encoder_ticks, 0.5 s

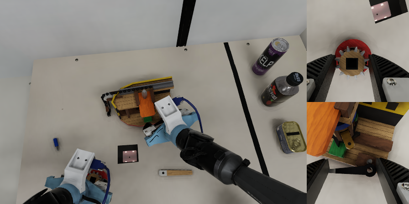R joints 35 91 -42 -38 12 49, 327 -86 56, 55 24 -80, 38 -92 -1, 71. L joints -52 70 -35 11 47 -37, 168 131 61, 26 -10 -96, -36 -93 0, 48. Camera 121 -39 710, 38 -4 -92, -11 -99 0
2452,3079,1566,1615,2188,2602,71,1452,2845,1652,2176,2578,1631,48

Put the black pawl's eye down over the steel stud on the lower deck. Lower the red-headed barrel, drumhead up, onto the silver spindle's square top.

2445,3077,1547,1636,2186,2564,31,1452,2845,1652,2176,2578,1631,4
